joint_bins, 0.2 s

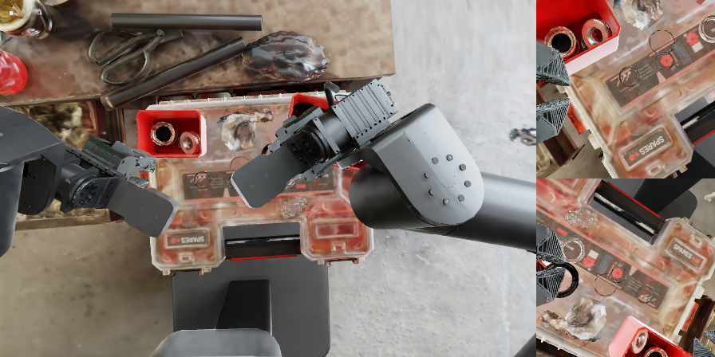R joints -43 -55 60 -143 16 46 88, 266 -106 133, -15 25 -96, 85 53 0, 6. L joints 56 141 44 -146 51 47 -24, 254 127 109, -4 -10 -99, -86 51 -2, 16. Camera 260 -83 769, -3 0 -100, -4 -100 0

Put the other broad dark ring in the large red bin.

132 95 112 145 101 79 114 0 173 173 170 146 181 179 177 41
